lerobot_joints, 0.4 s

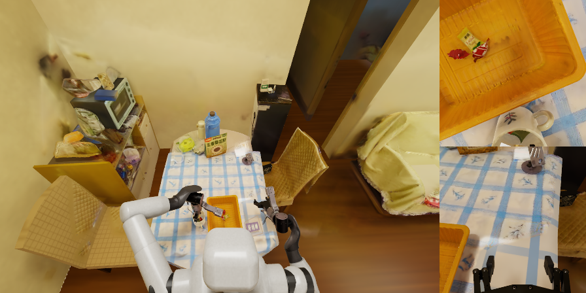R joints -10 28 3 -126 40 58 -12, 454 -246 166, 79 16 -59, 18 -98 -2, 71. L joints -102 33 126 -98 -30 34 -52, 397 153 90, 0 0 -100, -95 32 -1, 34. Camera -78 46 1254, 68 -3 -74, -3 -100 1
{"right_j1.pos": -10.3, "right_j2.pos": 28.4, "right_j3.pos": 3.1, "right_j4.pos": -126.0, "right_j5.pos": 40.1, "right_j6.pos": 58.3, "right_j7.pos": -12.2, "right_grip.pos": 100, "left_j1.pos": -101.8, "left_j2.pos": 32.7, "left_j3.pos": 126.1, "left_j4.pos": -97.6, "left_j5.pos": -30.4, "left_j6.pos": 34.0, "left_j7.pos": -51.6, "left_grip.pos": 48}

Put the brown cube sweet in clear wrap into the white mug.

{"right_j1.pos": -10.3, "right_j2.pos": 28.4, "right_j3.pos": 3.1, "right_j4.pos": -126.0, "right_j5.pos": 40.1, "right_j6.pos": 58.3, "right_j7.pos": -12.2, "right_grip.pos": 100, "left_j1.pos": -100.3, "left_j2.pos": 32.3, "left_j3.pos": 126.4, "left_j4.pos": -96.6, "left_j5.pos": -30.2, "left_j6.pos": 33.6, "left_j7.pos": -50.7, "left_grip.pos": 69}
